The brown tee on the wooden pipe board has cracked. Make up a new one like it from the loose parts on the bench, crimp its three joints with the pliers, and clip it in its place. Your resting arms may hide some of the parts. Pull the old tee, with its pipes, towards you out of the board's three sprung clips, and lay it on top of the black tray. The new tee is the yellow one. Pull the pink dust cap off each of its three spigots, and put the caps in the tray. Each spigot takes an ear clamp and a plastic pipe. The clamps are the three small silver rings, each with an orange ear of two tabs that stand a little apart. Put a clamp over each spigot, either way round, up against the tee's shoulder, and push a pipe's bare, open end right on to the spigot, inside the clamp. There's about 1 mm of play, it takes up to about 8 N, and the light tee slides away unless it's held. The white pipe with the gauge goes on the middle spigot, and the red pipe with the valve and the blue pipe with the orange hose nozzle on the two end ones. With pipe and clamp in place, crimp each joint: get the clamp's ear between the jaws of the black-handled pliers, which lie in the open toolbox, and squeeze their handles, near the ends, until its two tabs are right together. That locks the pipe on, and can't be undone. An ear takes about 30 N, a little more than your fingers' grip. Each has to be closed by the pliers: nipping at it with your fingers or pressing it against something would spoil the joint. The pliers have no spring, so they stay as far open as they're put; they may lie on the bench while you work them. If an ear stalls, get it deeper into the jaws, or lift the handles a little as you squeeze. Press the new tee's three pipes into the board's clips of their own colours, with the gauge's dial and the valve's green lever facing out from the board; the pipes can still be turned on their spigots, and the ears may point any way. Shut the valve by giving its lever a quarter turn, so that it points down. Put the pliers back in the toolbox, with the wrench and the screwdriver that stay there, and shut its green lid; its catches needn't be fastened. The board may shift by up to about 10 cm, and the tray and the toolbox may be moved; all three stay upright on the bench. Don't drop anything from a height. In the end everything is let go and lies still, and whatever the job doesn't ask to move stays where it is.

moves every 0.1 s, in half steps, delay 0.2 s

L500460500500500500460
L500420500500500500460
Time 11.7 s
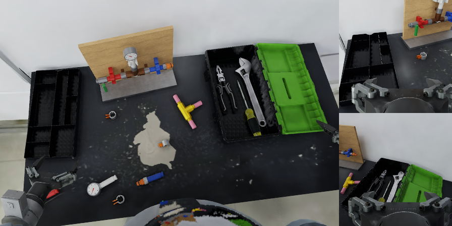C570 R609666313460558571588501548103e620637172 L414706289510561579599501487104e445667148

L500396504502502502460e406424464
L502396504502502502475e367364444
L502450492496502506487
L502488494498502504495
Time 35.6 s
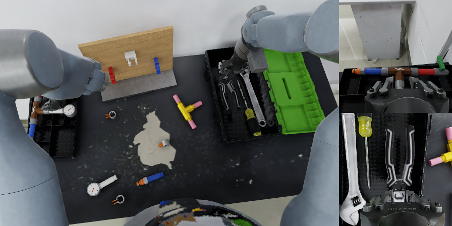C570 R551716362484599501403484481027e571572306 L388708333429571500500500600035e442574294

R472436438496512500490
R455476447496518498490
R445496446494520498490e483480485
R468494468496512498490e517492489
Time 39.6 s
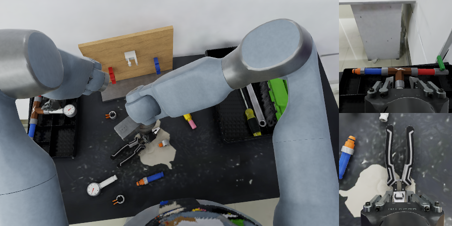C570 R476731307492600495434499575027e552599316 L388708333429571500500500600035e442574294

R498508504
R500502504
R500500504
hold
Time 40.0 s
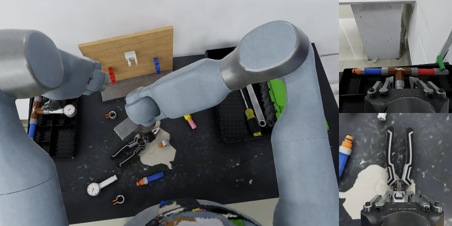C570 R476733307492600495435499576027e552600316 L388708333429571500500500600035e442574294

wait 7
R500500502500500500518
R500500502500500500518
R500500502500500500516
R500500500500500500505
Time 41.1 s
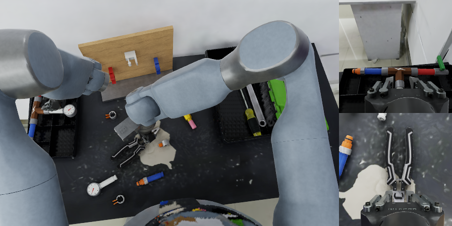C570 R475733308492600495435499576033e552600316 L388708333429571500500500600035e442574294

hold
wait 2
R502472500
R500446502
R498428504
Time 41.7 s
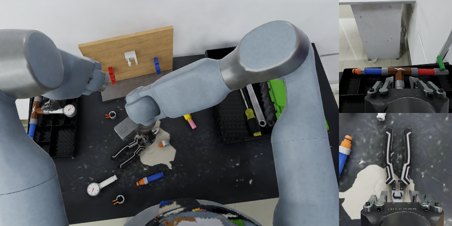C570 R475732308492600495434499576043e552599316 L388708333429571500500500600035e442574294

R500428502
R502456500
R500484500
hold
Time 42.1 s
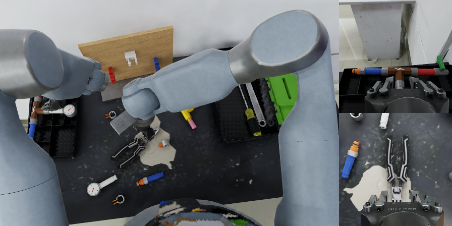C570 R475720308492600495434498576043e554591314 L388708333429571500500500600035e442574294

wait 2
R551504547502508496500e532490498
R665508643504524492500e605470488
R768510699507536488500e660458472
R688504630504528492500e606472477
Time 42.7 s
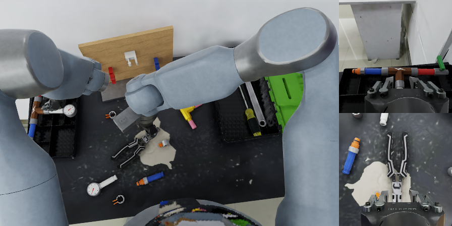C570 R483720314492600495437499577043e559589314 L388708333429571500500500600035e442574294

R619500557500516496500e561484480
R549496519e529492490
R535498518
R496498500
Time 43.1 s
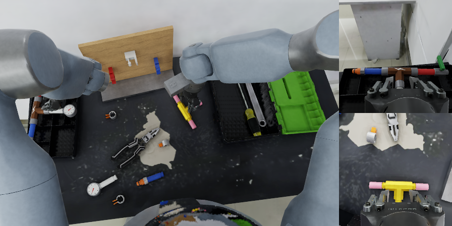C570 R517721337496600498450500587043e579584310 L388708333429571500500500600035e442574294

R496498500
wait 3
R496518502
R496534502
R498540500
R500532502
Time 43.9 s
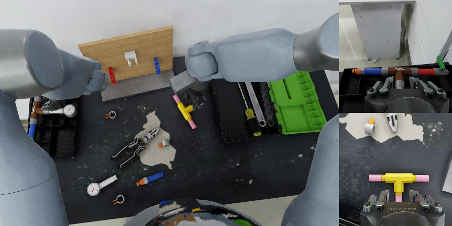C570 R518724338497600498451500587043e580586310 L388708333429571500500500600035e442574294

R502520502
R502516502
R502516502
R502518500
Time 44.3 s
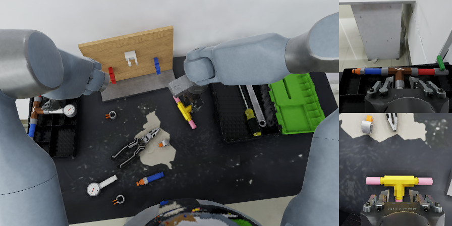C570 R518728338497600498451500587043e578589311 L388708333429571500500500600035e442574294

R502516500
R502514502
R504514502
R504512502
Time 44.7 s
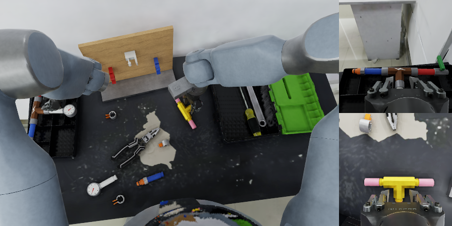C570 R517730338497600498451500587043e578591312 L388708333429571500500500600035e442574294

R504512500
R502508502
R502504502
R502502502
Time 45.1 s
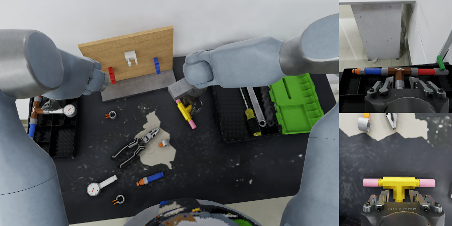C570 R518732338497600498451500587043e577592312 L388708333429571500500500600035e442574294

hold
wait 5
R502500500500500500460
R500500500500500500460
R500500500500500500468
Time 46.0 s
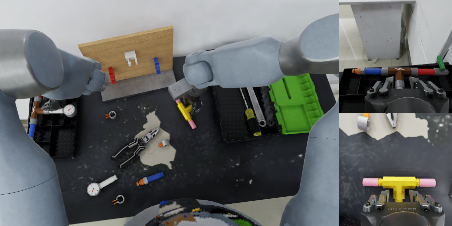C570 R518733338497600498451500587032e577592313 L388708333429571500500500600035e442574294

R500500500500500500477
R500500500500500500477
R500500500500500500477
R498456498500494502490
R494412494502486502490
R486420495504476506490
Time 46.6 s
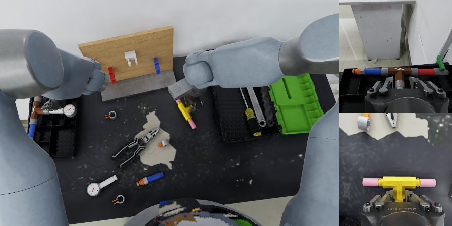C570 R518732338497600498450500587024e578591312 L388708333429571500500500600035e442574294

R481454487503466510490
R487482479501462508490
R489484483503464508490
R487484483503464508490
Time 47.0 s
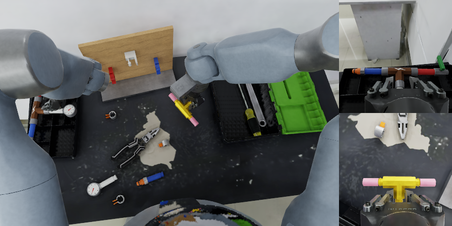C570 R515720336493600499434496575024e580583309 L388708333429571500500500600035e442574294

R487484483505464508490
R485484483505464508490
R487484481505464508490
R487484483505464508490
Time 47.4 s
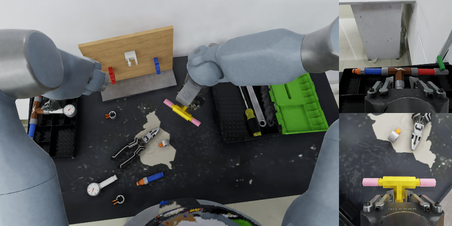C570 R512717332486599500415489551024e582579307 L388708333429571500500500600035e442574294

R487484483506464506490
R485484485507464508490
R485484485509464509490
R493490490504480504490
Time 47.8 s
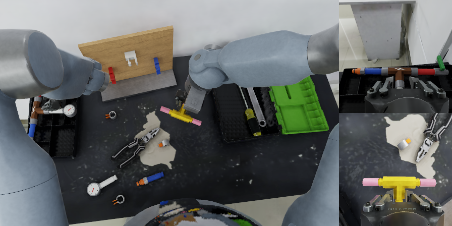C570 R510715330482598500406483529024e583577306 L388708333429571500500500600035e442574294

R498494494
hold
hold
hold
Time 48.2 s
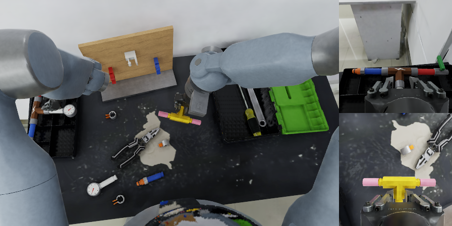C570 R509714328479598500403480516024e583576305 L388708333429571500500500600035e442574294

hold
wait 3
L516498499508490493500
L534498496519480485500
L540496498523474481500
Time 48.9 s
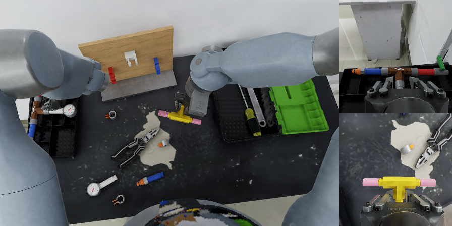C570 R509713328479598500404480516024e584576305 L389709333430571500498499600035e441574293

L543500493521472481500
L542498497519472481500
L542496497519472481500
L540496498519472483500e507476486
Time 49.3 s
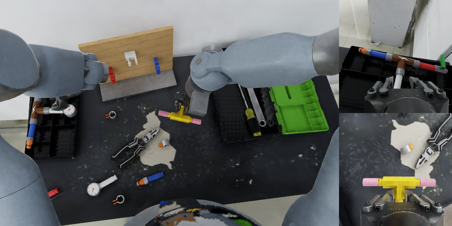C570 R509713328479598500404480516024e584576305 L398708333441581498475484596036e434569289

L538496496517472483500e507478488
L536496496515472485500
L536494496515470485500
L542498495513468483500e503482488
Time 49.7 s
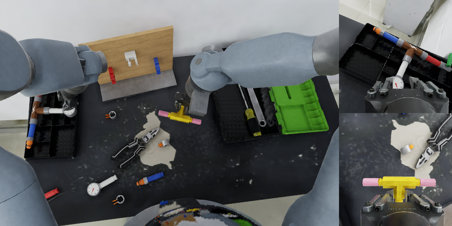C570 R509713328479598500404480516024e584576305 L406708332451587498456477587036e434566287

L540496496513468483500e511480489
L534494500513468485500
L536496496511468485500
L540498494509468483500e501486490
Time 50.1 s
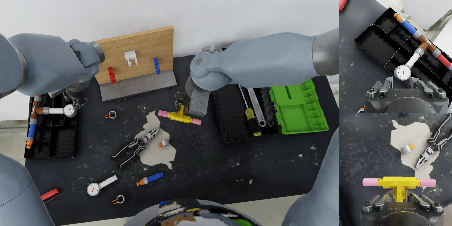C570 R509713328479598500404480516024e584576305 L414708332463593497434476571036e433563285

L540496496509468483500e507486490
L534494498509466487500
L536496496507466484500
L536498494505466484500
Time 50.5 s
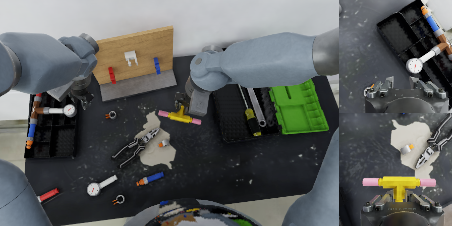C570 R509713328479598500404480516024e584576305 L423707331476597496416481551036e433560283

L536496496503466484500
L536496496503466484500
L534496500503464484500
L534496498501464486500e474502492
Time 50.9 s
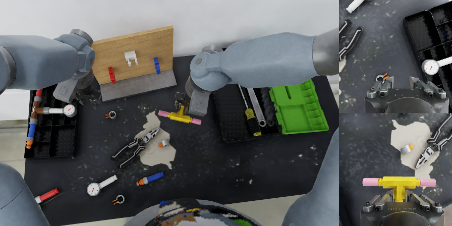C570 R509713328479598500404480516024e584576305 L432707330489599494404491527036e431559281

L534496498501466486500e468506492
L540496498499466484500
L540498496497464484500
L536498498495464486500e472510496
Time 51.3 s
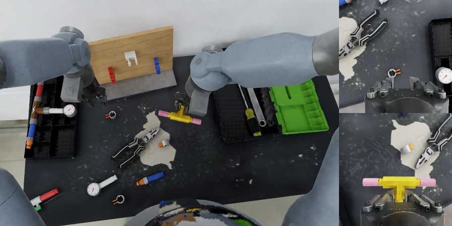C570 R509713328479598500404480516024e584576305 L440706330502600494400502501036e428559280

L534498498495466486500e460514494
L542498499495466484500
L540498496493466486500
L538498496491466485500e464518496
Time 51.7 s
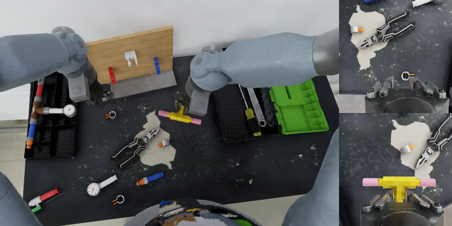C570 R509713328479598500404480516024e584576305 L449705329515599493404513475036e423561279

L534500496491466485500e450526493
L540498498489466483500
L542498497487468485500
L538498498487468487500e466524498
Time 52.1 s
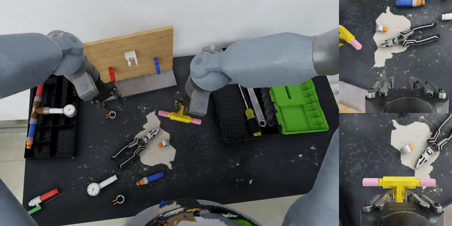C570 R509713328479598500404480516024e584576305 L457704329528596492416521450036e418564279

L536498496487468487500e456530495
L542498497485466483500
L542498497483468485500
L538498496483470485500
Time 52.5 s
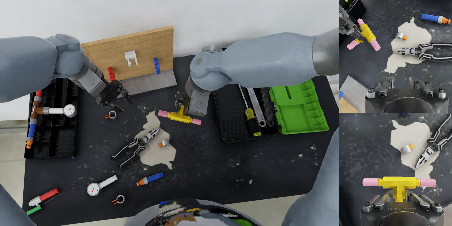C570 R509713328479598500404480516024e584576305 L466704328540591491433523429036e413568279

L538498498483470485500e466534498
L536500496479470487500e464538500
L542498497479470485500
L538496498481474487500
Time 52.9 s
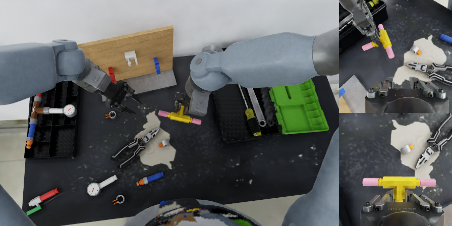C570 R509713328479598500404480516024e584576305 L474703327552585490453518414036e409573279

L528498496483478489500
L522498497487482491500
L512500499492490496500
L510500499494494496500
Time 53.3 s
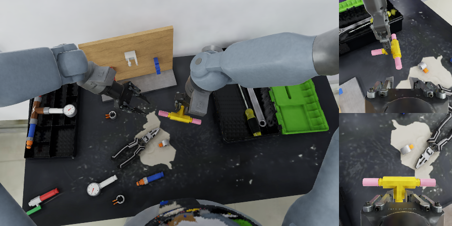C570 R509713328479598500404480516024e584576305 L482702327562578490473509404036e407578280

L512500499492492496500
L512500499490492495500
L512498499492492496500
L510500501494492496500
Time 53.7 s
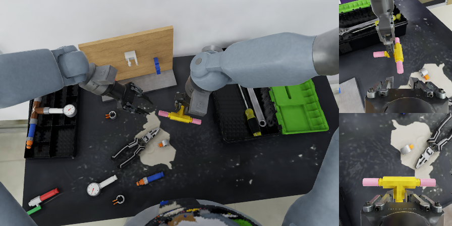C570 R509713328479598500404480516024e584576305 L484702327564576489477505403036e406579281

L512500499492492496500
L510500497494494496500
hold
hold
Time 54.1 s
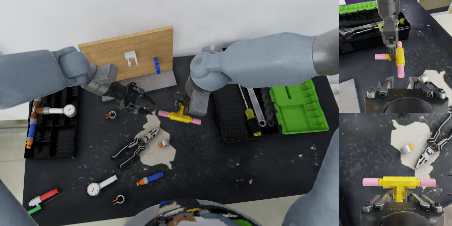C570 R509713328479598500404480516024e584576305 L487702326567573489482501402036e406581281

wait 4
L510512497
L520520495
L523524489
L519518491498500502500
